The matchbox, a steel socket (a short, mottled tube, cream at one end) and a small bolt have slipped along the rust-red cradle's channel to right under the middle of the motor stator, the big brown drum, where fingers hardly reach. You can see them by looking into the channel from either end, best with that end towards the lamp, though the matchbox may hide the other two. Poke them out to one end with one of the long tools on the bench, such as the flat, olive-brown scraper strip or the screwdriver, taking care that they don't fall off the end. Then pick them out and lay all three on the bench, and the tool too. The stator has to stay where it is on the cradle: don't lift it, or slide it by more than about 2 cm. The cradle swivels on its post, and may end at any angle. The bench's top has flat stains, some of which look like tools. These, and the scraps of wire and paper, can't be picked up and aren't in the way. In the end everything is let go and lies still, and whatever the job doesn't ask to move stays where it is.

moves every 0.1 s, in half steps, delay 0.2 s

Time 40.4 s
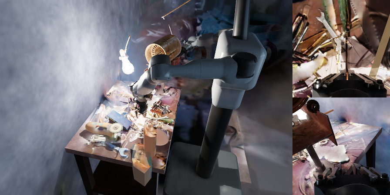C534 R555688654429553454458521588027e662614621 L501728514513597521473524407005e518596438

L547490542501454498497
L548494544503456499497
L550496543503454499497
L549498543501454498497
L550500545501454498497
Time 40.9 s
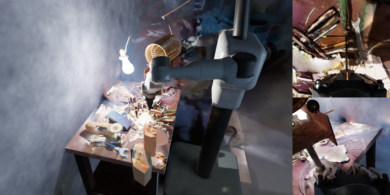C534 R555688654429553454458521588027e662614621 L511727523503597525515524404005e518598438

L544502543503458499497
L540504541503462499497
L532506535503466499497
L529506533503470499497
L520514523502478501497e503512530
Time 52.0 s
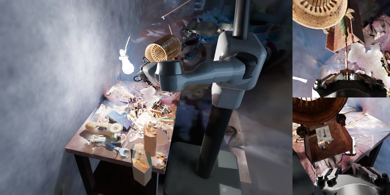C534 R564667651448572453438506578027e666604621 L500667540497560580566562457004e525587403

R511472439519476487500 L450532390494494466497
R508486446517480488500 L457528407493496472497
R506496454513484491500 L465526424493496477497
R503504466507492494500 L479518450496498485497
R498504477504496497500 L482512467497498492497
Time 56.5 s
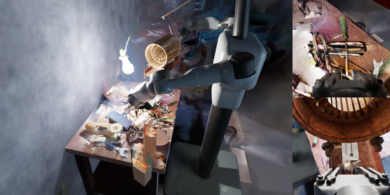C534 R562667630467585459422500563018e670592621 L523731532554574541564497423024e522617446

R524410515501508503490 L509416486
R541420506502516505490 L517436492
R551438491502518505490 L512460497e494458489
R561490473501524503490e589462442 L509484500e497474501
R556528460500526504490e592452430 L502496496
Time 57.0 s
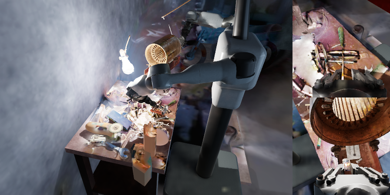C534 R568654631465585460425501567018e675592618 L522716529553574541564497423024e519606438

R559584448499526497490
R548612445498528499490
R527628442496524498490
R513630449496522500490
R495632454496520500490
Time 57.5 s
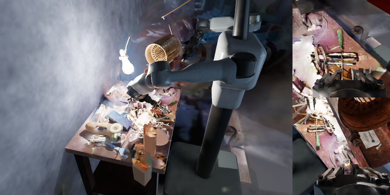C534 R580669621454584471445499583018e694585603 L523713529553574541564497423024e518603438

R488632459496520500490
R470632464497518501490
R462634469497516501490
R455626479496514500490 Le498490508
R450622488496514498490 Le498490508
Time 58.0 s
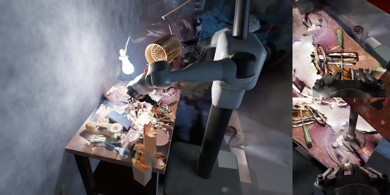C534 R578699614449583479461499592018e693588605 L523713529553574541564497423024e518603438

R453600496498508499490
R460580497500504500490e404520550
R471556502e427512534
R478538501
R483516503500498500514
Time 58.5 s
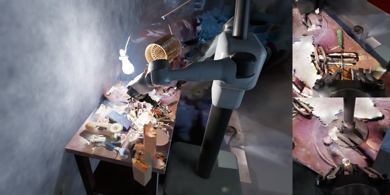C534 R568728611446583484474501596018e670594620 L523713529553574541564497423024e518601439

R490504502500498500511
R495498502502500501509
R492496503
R493496501
R495498502
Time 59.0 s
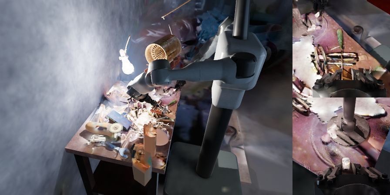C534 R567732612446583484473501596027e663595623 L523713529553574541564497423024e518601439

R495498502
R492496503
R492496503
R492496503
R492496503
R492496503
R492496503
R492496503
R495498502
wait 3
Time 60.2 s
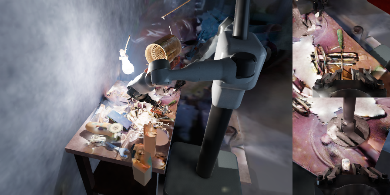C534 R566732612446583484473501596028e665594622 L523713529553574541564497423024e518601439

R509476500
R519452498500498500500
R534412494498492504500
R544384492497486507500
R547366504497486507500
R549364509497484505500
R539358520499484506500
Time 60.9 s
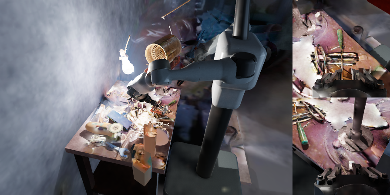C534 R573713608447582477463502593028e683593612 L523713529553574541564497423024e518601439

R534360527500484504500
R522360537501482507500
R513362544501480507500
R499366559499478506511
R486368564499476506511e465506537
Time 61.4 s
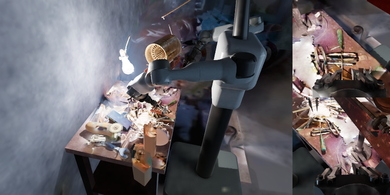C534 R581678611449578464446503584028e697589601 L523713529553574541564497423024e518601439

R462388573499474506514
R443404575498472508509
R427452565498474508507
R417490554498476508500e385482572
R424534531496478503500e393484558
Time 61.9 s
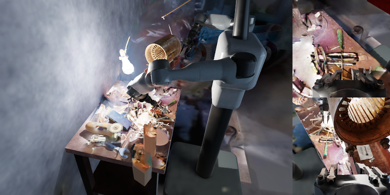C534 R576651627455575451428502569044e685590611 L523713529553574541564497423024e518601439

R436570514496482498500
R458564496496488498500
R474544490498494499500
R492522494
R499510497
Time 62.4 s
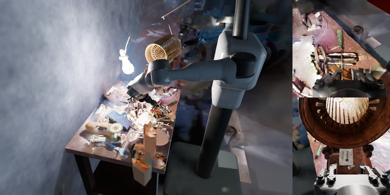C534 R560658633460572444418499558047e664590623 L523713529553574541564497423024e518601439

hold
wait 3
R494516489
R486528478
R487528472
R488524474
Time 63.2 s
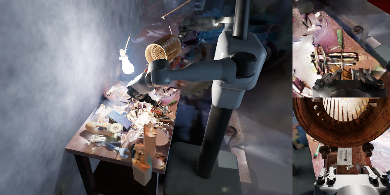C534 R558662632460572444418499558047e663591623 L523713529553574541564497423024e518601439

R490522480
R491522481
R497512488498500499484
R499504493498500499484
R501500498500500500489
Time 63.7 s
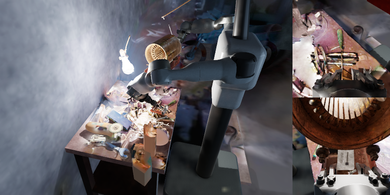C534 R555667627460572444418499557047e662591624 L523713529553574541564497423024e518601439

R501500498500500500493
R501500498500500500493
R500500500500500500493
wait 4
R505484504
R509468509
R518462533
R529466551
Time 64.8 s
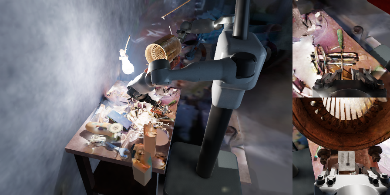C534 R556666626461572443418501557039e662591624 L523713529553574541564497423024e518601439

R544476571
R547484570502506501490
R537494557501506498490
R560514561500506496490
R586532576498508495490e465416499
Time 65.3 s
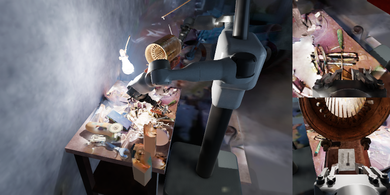C534 R563659639458571444419498558039e663587623 L523713529553574541564497423024e518601439

R607554559500512491490
R612566535502514492490
R602574481501514494490e510428478
R584572438500514496490e517428473
R572574403496512494490
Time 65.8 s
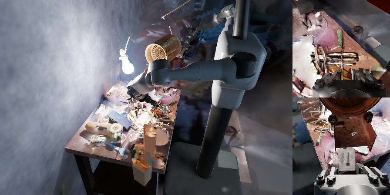C534 R580668649453570447423498564039e661573621 L523713529553574541564497423024e518601439

R553570388495510496490
R528568378496508498490
R516568375496508498490e532494484
R499568376496508498490e537516491
R476564381496508503490
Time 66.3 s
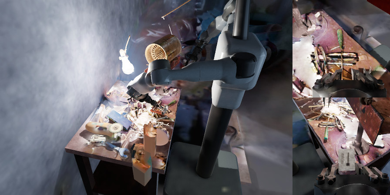C534 R592687625449571452431499572039e663561617 L523713529553574541564497423024e518601439

R458568383496508503490
R452576385496508500490
R439580394495506502490e481578531
R429584405493504501490e470594535
R415580427494504504490
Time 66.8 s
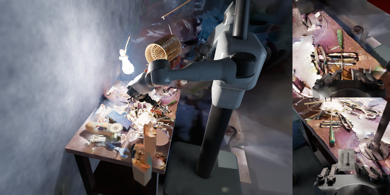C534 R585707600445571457438499578039e665570619 L523713529553574541564497423024e518601439

R409580444496504503490
R428572469497504501490
R439556480
R460546497
R470534497
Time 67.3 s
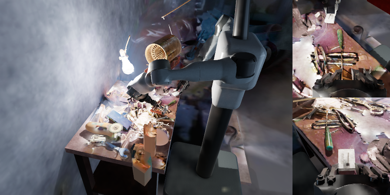C534 R567726587443570457441501581039e656591625 L523713529553574541564497423024e518601439

R485516500500502500514
R492504498500502500513
R497500501500500500510
R498498499
hold
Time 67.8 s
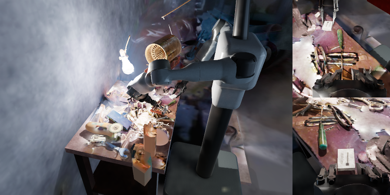C534 R563732587442570458442501581049e652598626 L523713529553574541564497423024e518601439

R496498500
R496498500
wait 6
R510478507500502500500
R518454513501506498500
R531420537504514495500
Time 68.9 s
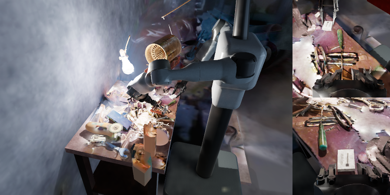C534 R562732587442570457442501581050e651598626 L523713529553574541564497423024e518601439

R540396552505520494500
R547382569507522494500
R550380577507520494500
R551384584507518494500
R549384589507516494500
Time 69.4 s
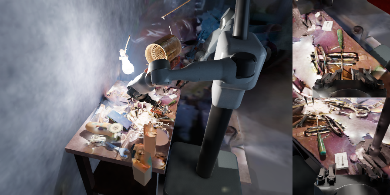C534 R571710596441573466453503588050e665576620 L523713529553574541564497423024e518601439

R547386593507516494500e570416422
R544386595508516497500e569430419
R537384595507516499491
R538384599508516497491
R533386604509516495486
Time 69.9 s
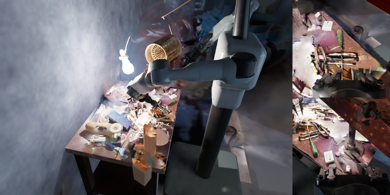C534 R582683615441577476465503594049e680554604 L523713529553574541564497423024e518601439

R529388604509516495490
R510396593509516495486e520480463
R498406585507516494490e513488477
R462432553505514498490
R442460530506514496494
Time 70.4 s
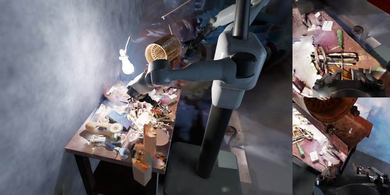C534 R587657637442580487478501598030e686545592 L523713529553574541564497423024e518601439

R418504486504510495500
R402532459502508496500
R414546442499504497500
R430544447e479536545
R456534462e485528533
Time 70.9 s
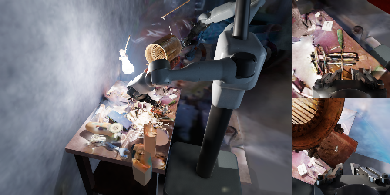C534 R570653640444583498491497600022e682546597 L523713529553574541564497423024e518601439

R470522475
R487512490
R496506494
hold
hold
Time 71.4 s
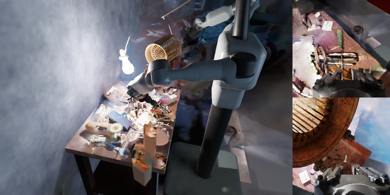C534 R562659634444583497491497600022e679552603 L523713529553574541564497423024e518601439

hold
R490516498
R480530500
R478534496
R481530498
R483526499
R485524500
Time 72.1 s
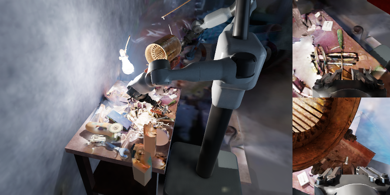C534 R558664633444583497491497600022e676554607 L523713529553574541564497423024e518601439

R491514500500502500478
R497504501501502498478e490496502
R500502500501500498487e493492501
R502500501500500500492
R504500502500500500492
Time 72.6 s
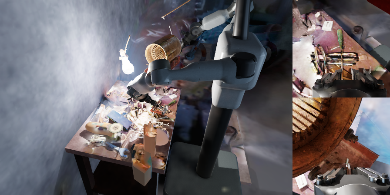C534 R556668633444583497491497600009e674557610 L523713529553574541564497423024e518601439

R503500504500500500492
R503500504
R503500504
R503500504
R503500504
R503500504
R503500504
R503500504
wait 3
R505482503
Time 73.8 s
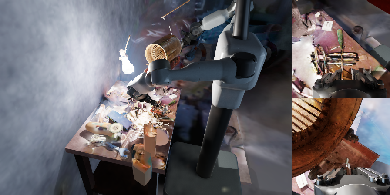C534 R556668633444583497491497600009e673556609 L523713529553574541564497423024e518601439

R510464502
R537440502
R561424498
R587434494502498501492
R597448486502496501492
R584494471501496498492
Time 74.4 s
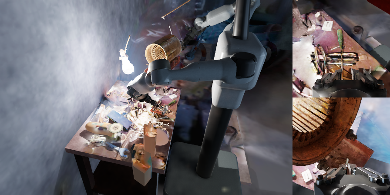C534 R565657632444583496490498599009e679549600 L523713529553574541564497423024e518601439

R560530462500496500492
R526580444497494501492
R504610440497494501492
R481630427494492499492e483566574
R469634428492492498492e472582588
